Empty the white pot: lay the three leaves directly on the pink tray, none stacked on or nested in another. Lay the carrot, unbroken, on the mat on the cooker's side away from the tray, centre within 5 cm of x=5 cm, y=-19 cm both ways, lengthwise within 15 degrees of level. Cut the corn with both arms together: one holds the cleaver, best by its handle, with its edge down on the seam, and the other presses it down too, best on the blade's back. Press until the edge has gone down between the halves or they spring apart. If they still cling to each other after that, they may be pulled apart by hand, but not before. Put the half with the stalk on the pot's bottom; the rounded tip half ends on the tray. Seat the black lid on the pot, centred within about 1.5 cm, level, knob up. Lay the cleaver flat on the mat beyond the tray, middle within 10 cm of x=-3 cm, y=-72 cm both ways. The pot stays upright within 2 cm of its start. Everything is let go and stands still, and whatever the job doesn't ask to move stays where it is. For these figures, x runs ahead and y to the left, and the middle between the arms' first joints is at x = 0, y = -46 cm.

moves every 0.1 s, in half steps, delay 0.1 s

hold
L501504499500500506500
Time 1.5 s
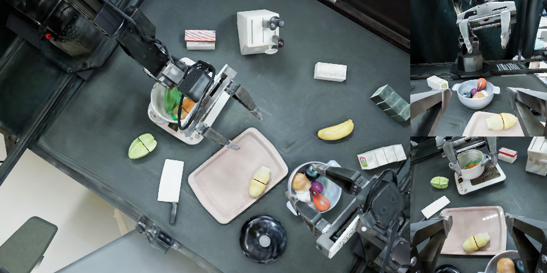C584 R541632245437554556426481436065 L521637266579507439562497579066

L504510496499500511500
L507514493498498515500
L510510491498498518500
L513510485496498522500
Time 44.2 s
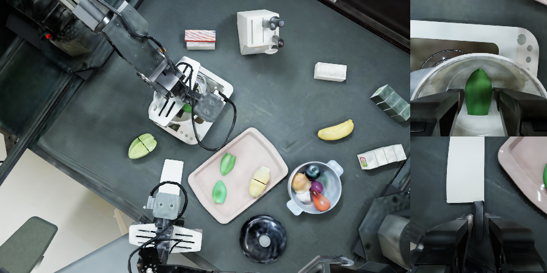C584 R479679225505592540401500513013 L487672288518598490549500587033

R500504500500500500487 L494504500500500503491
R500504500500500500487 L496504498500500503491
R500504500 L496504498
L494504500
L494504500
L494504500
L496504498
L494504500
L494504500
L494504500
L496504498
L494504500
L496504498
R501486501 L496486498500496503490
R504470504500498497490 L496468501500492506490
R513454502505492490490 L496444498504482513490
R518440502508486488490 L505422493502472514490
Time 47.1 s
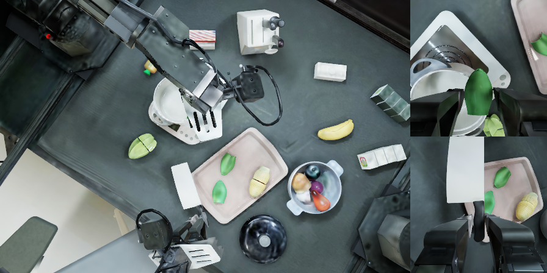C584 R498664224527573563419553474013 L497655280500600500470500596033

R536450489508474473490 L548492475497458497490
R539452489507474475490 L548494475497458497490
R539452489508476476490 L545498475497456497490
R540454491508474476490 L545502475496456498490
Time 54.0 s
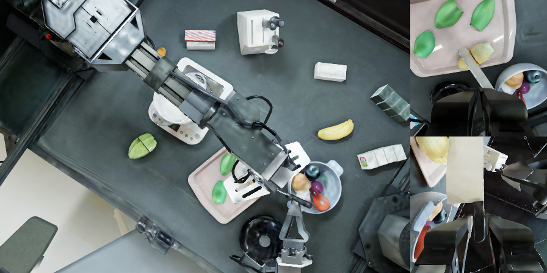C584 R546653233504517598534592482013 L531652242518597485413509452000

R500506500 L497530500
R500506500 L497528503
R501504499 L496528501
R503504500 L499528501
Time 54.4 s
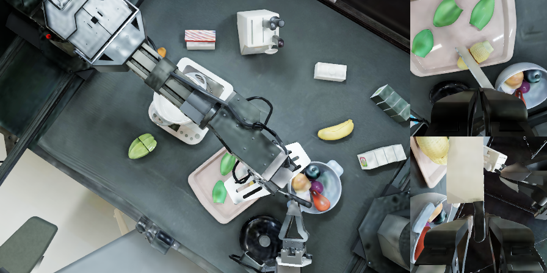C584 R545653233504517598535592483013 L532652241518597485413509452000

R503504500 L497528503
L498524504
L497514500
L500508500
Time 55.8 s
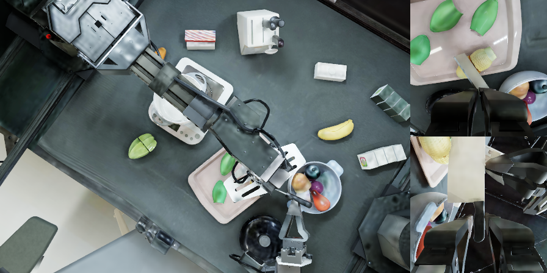C584 R546654233505518598535592482013 L531659242517598486413509451000

R499502501 L496520501
R499506501 L496524501
R499510501 L496526501
R499514501 L494532503
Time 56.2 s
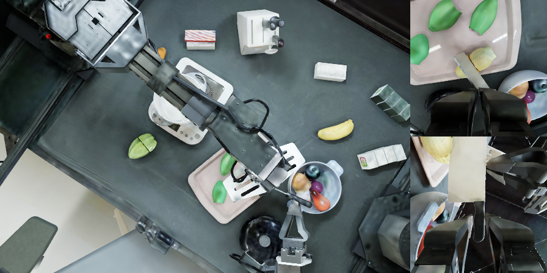C584 R546655233505517598535592482013 L532659242519597485413509451000

R497514500 L494536503
R497516500 L494542503
R496516501 L493548504
R494518500 L491550505503500506500
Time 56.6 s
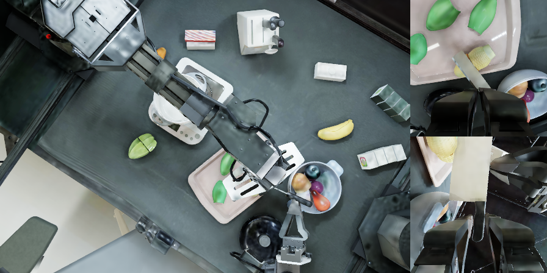C584 R547656233506517598535592482014 L532659242520597484413510451000

R492518500 L490554504503500506500
R492518500 L488558505504500507500
R492510500 L488558505507500507500
R493502501501498501493 L488546505505500506500
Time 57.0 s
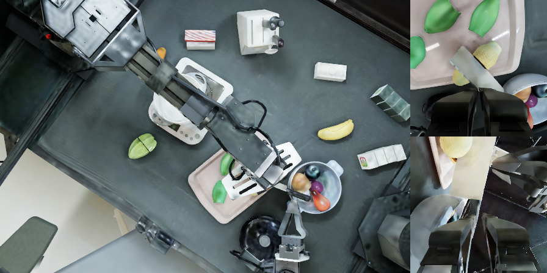C584 R547660233506518598536591481000 L531667243518597486413509451000

R496496501 L497508500
R494494500 L499504501
R500500500500500500500 L500500500
hold
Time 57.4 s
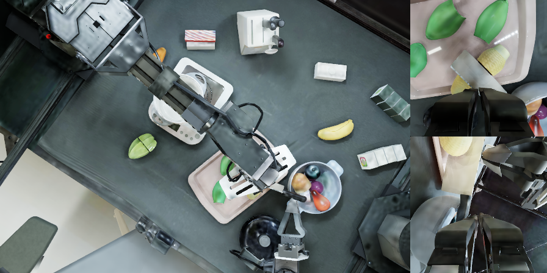C584 R547660233506518598536591481000 L530668242517597486413509452000

hold
L503496497
L503496497
hold
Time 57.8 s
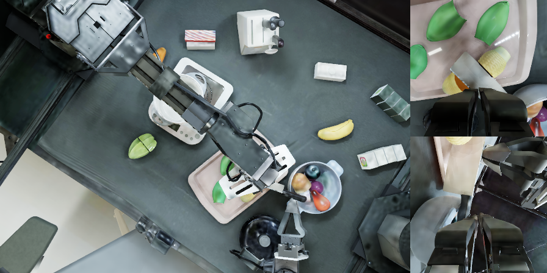C584 R547661233506518598537591481000 L530668242517598486413508451000

L503494497
L503496497
L503496500
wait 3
R499484493497500503514 L501486504499502499514
R498470489493500504505 L501472507499504499505
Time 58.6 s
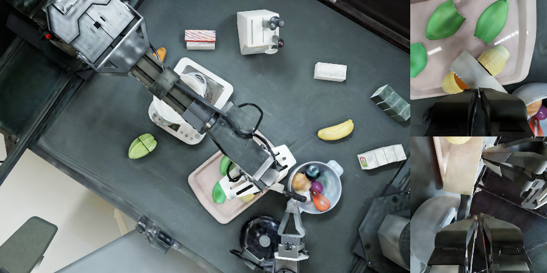C584 R547660233506518598537591481002 L530668242517598486413509451003

R499470487482498513500 L503466519503512497505
R501476489472498523500 L506460530504520496500
R503488492465498524506 L511462536504526496508
R506496495463500525507 L512472540504530496506
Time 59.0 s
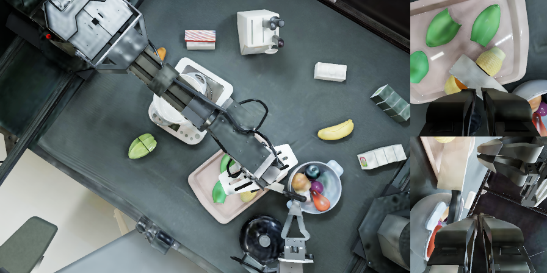C584 R547656232504532595527591468001 L530665245516598487408511463008

R507502496461502525507 L509480543506532497510
R507504499461504525505 L505486544509534498507
R507504502461504525505 L504488543509534498511
R506506500459504524500 L502490541509534498507
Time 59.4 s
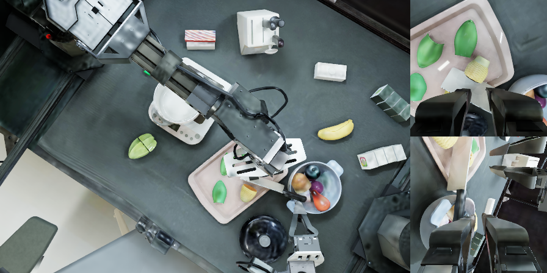C584 R548656232499553585514584448008 L531663250515598488402513485020

R507504499459506524505 L504490543507532499510
R506504497459508524500 L502490544507532499507
R503504497458510522505 L502488544507534499511
R503504497458510522500 L502488544507534499507
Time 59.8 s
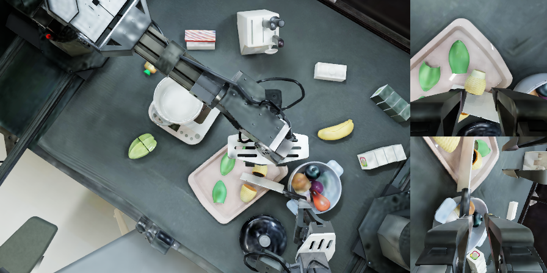C584 R550657232495571570501570429013 L532663256513599490401514507032

R503504497458510519505 L502490544507534499510
R502504496461510519500 L502492541507532499507
R499504496472506514500 L500492530506520500505
R496502496475506512500 L500490527503518500508
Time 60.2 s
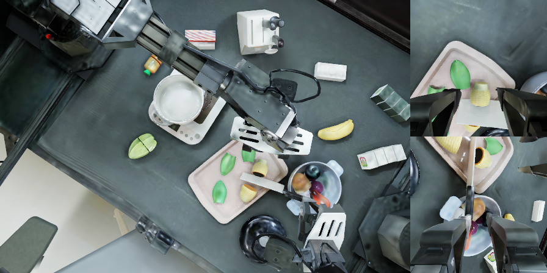C584 R551657233491584554489553416018 L533663262511599492405513527042

R497502494475506512500 L499490525503518500507
R499502496475508512500 L501490528503518500500
R496500496481506509500 L502490526503514500500
R496502496474508510506 L498492518501508499500
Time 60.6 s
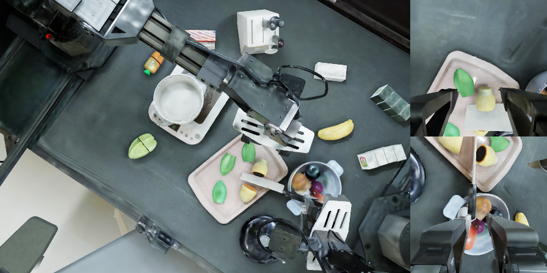C584 R552658232490590543483541411018 L533663265510599492408512538049

R497502494465510513506 L497490511
R497500497460514515506 L498490510
R496500496457516515500 L498492507
R493498495457518515505 L498492507
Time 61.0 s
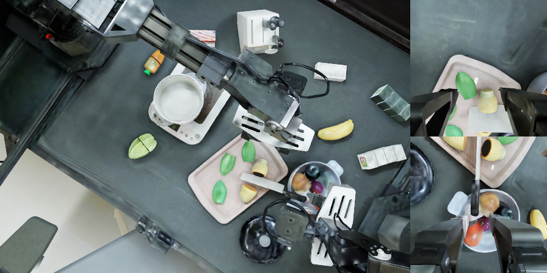C584 R554659232488597523475520405025 L533663265510599492409512539049

R492496497457518515500 L500494508
R486492497473512511500 L501496504
R482490501487506509500 L501498504
R479490498495500507500
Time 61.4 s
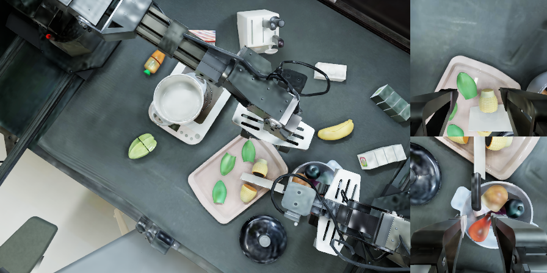C584 R556660232486599507467502406029 L533662266510599492409513539049

R479490500500500506500
R481492503
R483492502
R486496499
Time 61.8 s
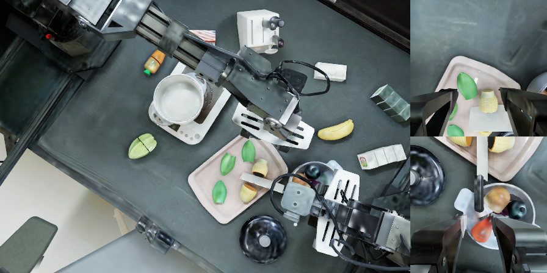C584 R554659232485599506467501406029 L533662266511599492409513539049

R489496499
R494498500
hold
hold
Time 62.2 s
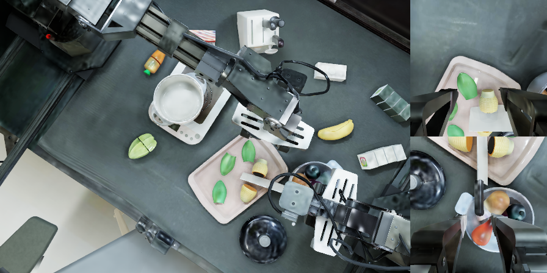C584 R553658232484598507467501406029 L533662266511599492409513539049

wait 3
R491514505499498501500
R487524509
R490522509
R494522511500498500500
R497522511
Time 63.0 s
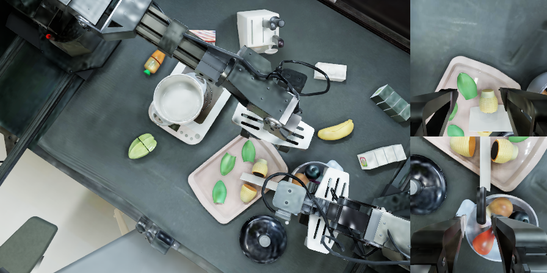C584 R550662232483598506468500405029 L533662266511599492409513539049

R500518508
R503516506
R507520505
R508518503
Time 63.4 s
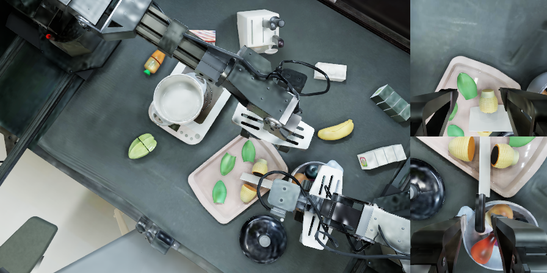C584 R549664233482598506469500405029 L533662266511599492409513539049

R513520502
R514522501
R514522501
R514516501
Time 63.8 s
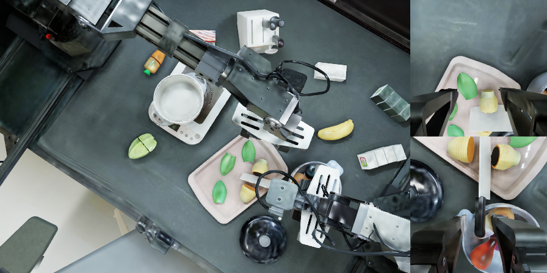C584 R548666234482598506469500405029 L533662266511599492409513539049

R514512501
R514510501
R514510501
R514508501499500499471
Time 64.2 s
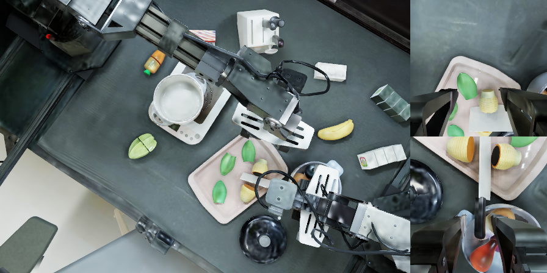C584 R549667234482598506469500405029 L533662266511599492409513539049

R508506500500500500471
R506502503500502500483
R506502500500500500487
R506500500500500500487
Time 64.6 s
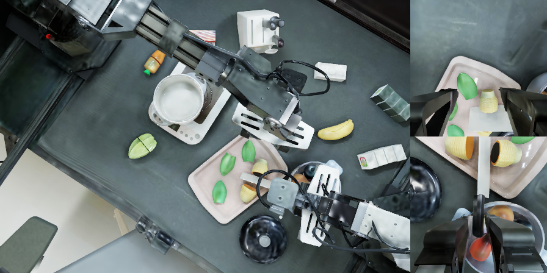C584 R549667234482598506469500405013 L533662266511599492409513539049

R504500502500500500487
hold
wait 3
R499486493
R498472489
